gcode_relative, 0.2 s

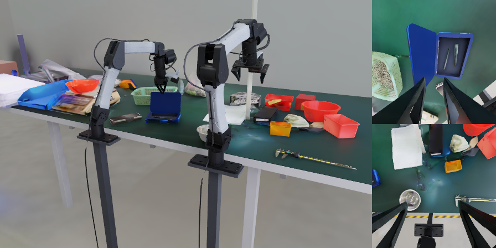R 273 -352 299, 45 3 -89, 2 -100 -2, 98. L 391 173 165, 18 1 -98, -91 -38 -17, 35. Camera -938 -675 559, 83 44 -36, 46 -89 -1

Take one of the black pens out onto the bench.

T2 G91 G1 X-16.5 Y-7.5 Z-10.0 A-0.2 B3.3 C0.0 S34.3
